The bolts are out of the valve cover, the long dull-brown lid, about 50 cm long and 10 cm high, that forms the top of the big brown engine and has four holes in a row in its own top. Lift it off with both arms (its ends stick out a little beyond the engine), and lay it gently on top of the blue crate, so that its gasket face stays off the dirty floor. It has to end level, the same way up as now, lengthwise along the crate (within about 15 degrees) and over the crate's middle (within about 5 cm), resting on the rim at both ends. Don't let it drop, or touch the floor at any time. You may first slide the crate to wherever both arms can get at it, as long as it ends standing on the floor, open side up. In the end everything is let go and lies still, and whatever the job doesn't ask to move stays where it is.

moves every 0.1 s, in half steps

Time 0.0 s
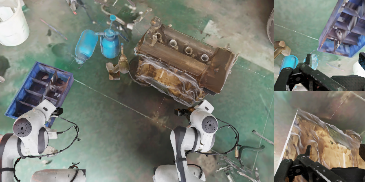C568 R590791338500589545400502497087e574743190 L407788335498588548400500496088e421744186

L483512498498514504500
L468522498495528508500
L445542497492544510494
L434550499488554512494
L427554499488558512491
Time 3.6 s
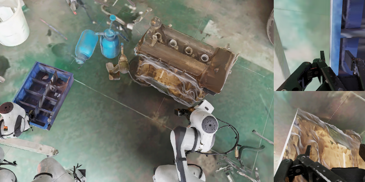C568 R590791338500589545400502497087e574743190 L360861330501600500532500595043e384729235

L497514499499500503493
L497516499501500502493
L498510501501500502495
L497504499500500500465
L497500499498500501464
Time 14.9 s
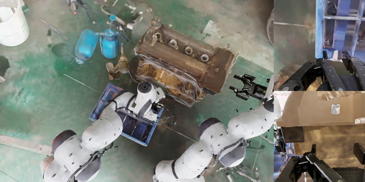C568 R647763371413517547548500588071e607731285 L549830350528596496411527536033e455726270

L428406552494494466500
L426412555494494466500
L426412555496494465500
L424416556496494465500
L421416558496494465500
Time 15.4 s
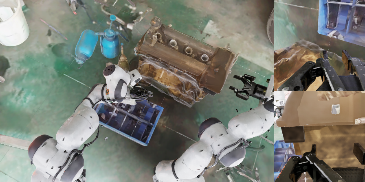C568 R647763371413517547548500588071e607731285 L530806365556583494421555528033e439720267

L420418561496494465500
L421418563496494465500
L423418562494494466500
L425416565494492466500
L429416572496492465500
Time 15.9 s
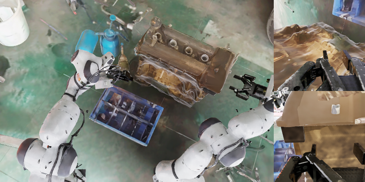C568 R647763371413517547548500588071e607731285 L511784381579561495441578519033e432720269

L432420577496494465500
L439418582496494465500
L447416587497494467500
L467416594497492467500
L481420602495492468500
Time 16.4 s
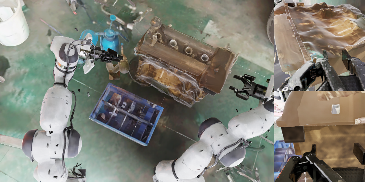C568 R647763371413517547548500588071e607731285 L499762402594534499467594511033e434726283

L511438598496492470500
L532452590497494472500e508550577
L548470569498494480500e507540556
L542482556499494487500
L532490535500496496500
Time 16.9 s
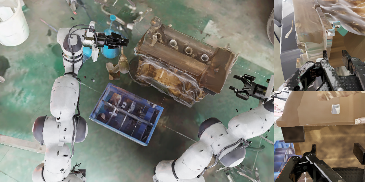C568 R647763371413517547548500588071e607731285 L507753419599516502484598507033e437736297

L524496525
L506498515
L495498508
L491502505
L493500504
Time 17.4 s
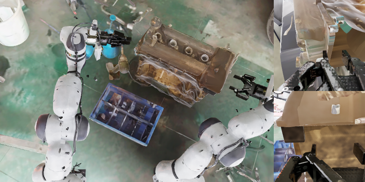C568 R647763371413517547548500588071e607731285 L511753421599515502485599507033e439738300

L495500503
L495500503
L495500503
hold
hold
